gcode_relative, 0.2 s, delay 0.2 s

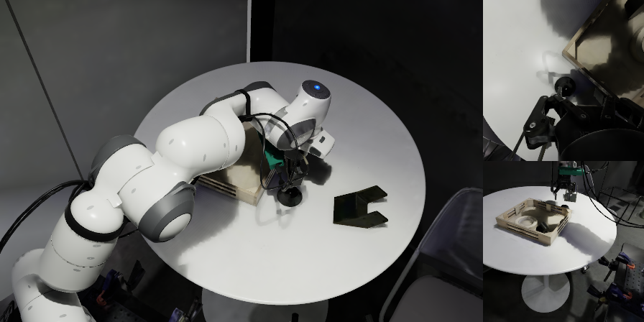R 649 -201 76, -7 12 -99, 71 70 4, 77. Camera -121 -517 1220, 52 31 -80, 52 -86 0

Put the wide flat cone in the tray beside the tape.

G91 G1 X-0.7 Y-3.6 Z-7.5 A-0.7 B-0.6 C0.7 S76.7
